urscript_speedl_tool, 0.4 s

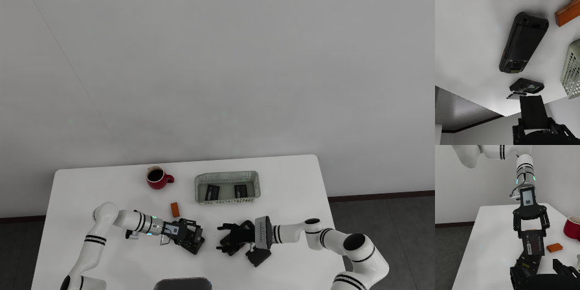R 12 1116 243, -89 45 4, 5 0 100, 61. L -84 1110 253, 80 60 -4, 21 -21 95, 52. Camera 1275, 0 87 49, 100 0 0

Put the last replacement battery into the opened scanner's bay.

speedl(in_tool([0.002, 0.001, 0.000, 0.00, 0.00, 0.00]), a=5) # right
rq_move(0) # right
speedl(in_tool([-0.037, 0.004, 0.033, -0.05, -0.30, -0.29]), a=5) # left
rq_move(86) # left
